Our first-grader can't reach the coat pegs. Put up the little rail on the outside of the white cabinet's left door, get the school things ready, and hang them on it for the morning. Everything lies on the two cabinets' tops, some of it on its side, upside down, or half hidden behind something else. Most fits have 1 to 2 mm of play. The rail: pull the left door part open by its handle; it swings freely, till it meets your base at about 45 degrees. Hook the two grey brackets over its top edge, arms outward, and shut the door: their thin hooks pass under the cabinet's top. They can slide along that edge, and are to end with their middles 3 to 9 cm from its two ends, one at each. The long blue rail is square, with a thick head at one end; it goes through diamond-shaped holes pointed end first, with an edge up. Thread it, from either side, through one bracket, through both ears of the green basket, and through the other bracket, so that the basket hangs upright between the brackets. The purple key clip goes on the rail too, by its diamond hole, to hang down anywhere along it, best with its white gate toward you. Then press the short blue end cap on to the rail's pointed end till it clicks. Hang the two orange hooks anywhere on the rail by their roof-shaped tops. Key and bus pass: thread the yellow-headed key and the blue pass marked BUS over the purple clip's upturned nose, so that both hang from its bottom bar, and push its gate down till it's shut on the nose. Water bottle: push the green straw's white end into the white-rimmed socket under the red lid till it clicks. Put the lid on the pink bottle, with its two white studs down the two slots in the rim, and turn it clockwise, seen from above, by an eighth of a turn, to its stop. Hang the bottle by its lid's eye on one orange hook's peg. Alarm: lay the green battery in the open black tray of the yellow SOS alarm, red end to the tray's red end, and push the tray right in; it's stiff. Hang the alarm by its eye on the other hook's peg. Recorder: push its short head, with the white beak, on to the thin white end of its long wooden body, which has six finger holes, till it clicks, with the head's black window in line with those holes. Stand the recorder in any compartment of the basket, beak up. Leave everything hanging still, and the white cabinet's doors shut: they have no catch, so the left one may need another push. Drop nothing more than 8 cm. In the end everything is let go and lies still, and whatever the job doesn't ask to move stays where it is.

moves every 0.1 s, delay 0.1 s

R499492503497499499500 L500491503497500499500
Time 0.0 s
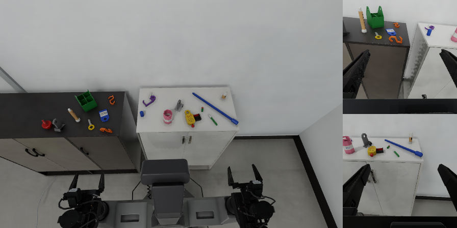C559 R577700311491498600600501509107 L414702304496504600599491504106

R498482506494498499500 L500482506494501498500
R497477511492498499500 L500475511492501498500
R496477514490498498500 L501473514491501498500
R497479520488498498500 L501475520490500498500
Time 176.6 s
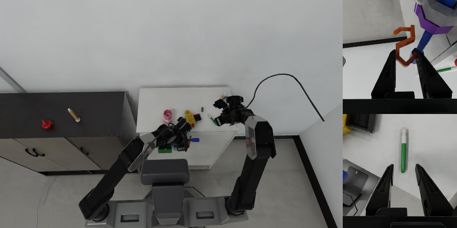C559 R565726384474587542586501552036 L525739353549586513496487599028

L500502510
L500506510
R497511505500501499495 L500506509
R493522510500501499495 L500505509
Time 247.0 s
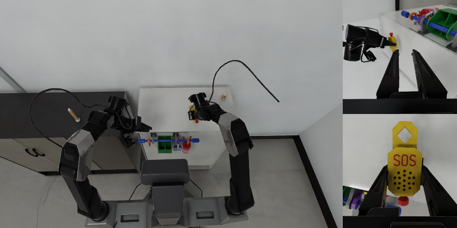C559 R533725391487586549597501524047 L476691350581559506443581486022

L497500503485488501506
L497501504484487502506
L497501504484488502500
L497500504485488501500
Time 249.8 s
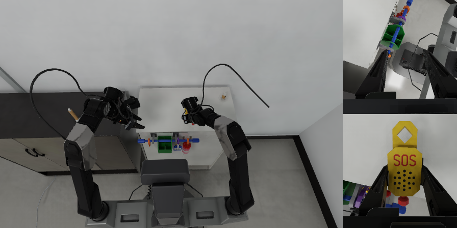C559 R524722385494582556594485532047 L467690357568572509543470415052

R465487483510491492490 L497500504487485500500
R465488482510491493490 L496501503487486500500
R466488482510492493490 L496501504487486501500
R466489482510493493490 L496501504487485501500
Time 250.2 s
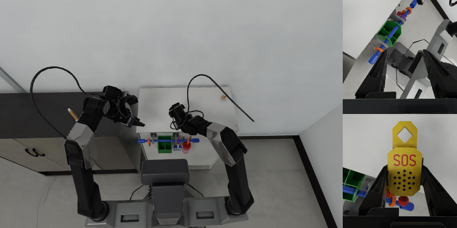C559 R513718379497574567588470538047 L466689358567574509559455433052

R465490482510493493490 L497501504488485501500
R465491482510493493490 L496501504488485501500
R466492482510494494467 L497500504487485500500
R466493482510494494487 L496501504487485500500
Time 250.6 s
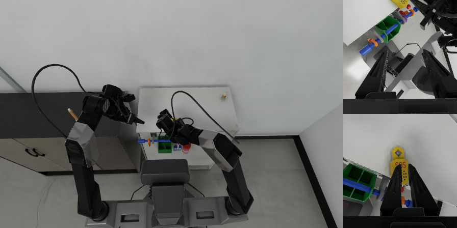C559 R500712371498561579581455537000 L465689359565576510572443461052

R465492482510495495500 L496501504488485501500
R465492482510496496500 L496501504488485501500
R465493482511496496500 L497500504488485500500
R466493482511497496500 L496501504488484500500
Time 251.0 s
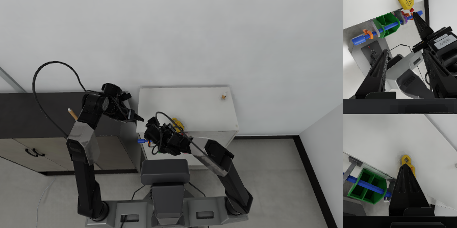C559 R488708365498548588577445532000 L463689360563577511578438488052

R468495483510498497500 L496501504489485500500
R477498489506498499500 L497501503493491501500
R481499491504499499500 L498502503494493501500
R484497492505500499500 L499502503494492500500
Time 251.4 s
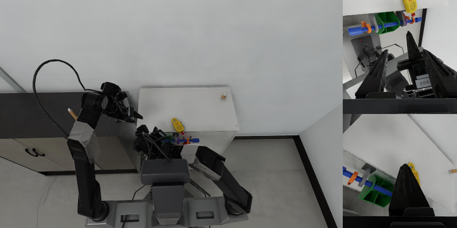C559 R480706361498540592576441528000 L462688361561578511578438504052

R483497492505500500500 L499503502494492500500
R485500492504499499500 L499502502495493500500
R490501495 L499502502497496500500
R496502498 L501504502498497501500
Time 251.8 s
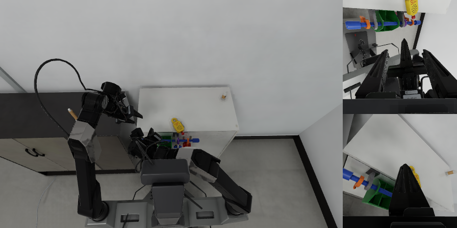C559 R476704358498535594576439524000 L462689361561578511577438515052

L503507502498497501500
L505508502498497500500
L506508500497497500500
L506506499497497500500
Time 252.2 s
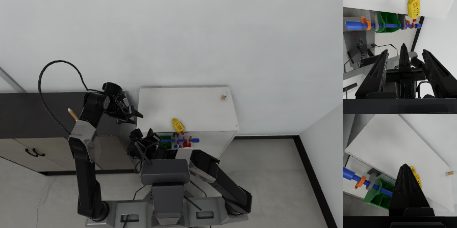C559 R475705357497535594576439525000 L463692362560579512576439523052

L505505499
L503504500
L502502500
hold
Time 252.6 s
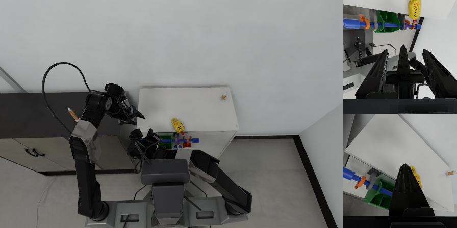C559 R475705357497535594576439525000 L464693362560579511576439524052

hold
R511505504494498501520
R523509507488495501520
R534508510485497502530
R537504511485499504518
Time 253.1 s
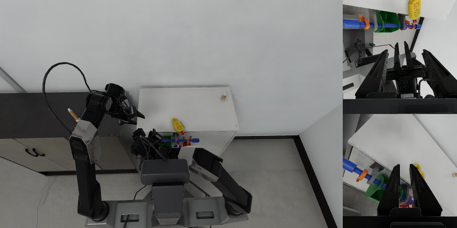C559 R480710359492548588574444538027 L464693362560579511576439524052

R535504510485499505523
R535505510485500505515
R535506511485501506526
R535506511485502507520
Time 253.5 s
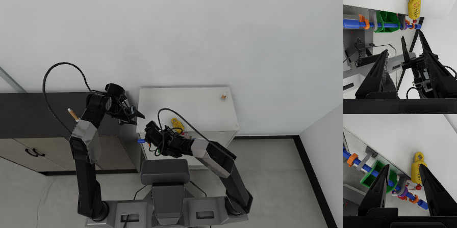C559 R491713362486565574575458551057 L464693362560579511576439524052

R535507510485504508512
R535507510485505508500
R534508510485505508500
R534508510486506508500
